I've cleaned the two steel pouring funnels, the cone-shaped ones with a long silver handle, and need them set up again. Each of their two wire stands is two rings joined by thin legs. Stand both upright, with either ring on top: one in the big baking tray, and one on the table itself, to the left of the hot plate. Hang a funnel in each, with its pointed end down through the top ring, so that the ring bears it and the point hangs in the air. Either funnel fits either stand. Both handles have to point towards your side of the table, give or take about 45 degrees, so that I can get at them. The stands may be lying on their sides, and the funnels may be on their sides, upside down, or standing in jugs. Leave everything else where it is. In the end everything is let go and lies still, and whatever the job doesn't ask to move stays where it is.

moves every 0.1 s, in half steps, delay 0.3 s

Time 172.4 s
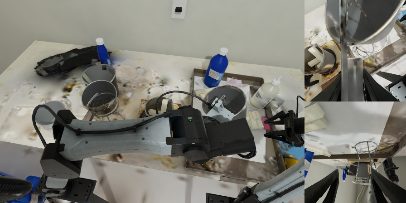C554 R611646328440576524466502406057 L538616310535574557578511438030

L492452548535478492490
L486460545532480496490
L483468540528482499490
L482476534525486502490
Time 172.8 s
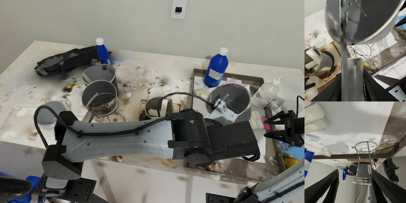C554 R611646328440576524466502406057 L541613311537570561580510440030

L483480528521488502490
L484484523517490503490
L485490519515492503490
L488494514511494502490
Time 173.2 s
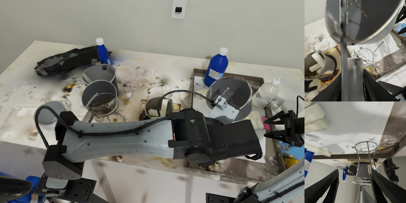C554 R611646328440576524466502406057 L541611314536565567582512444030

L491496508507496503490
L492500503
L494504501
L496504499
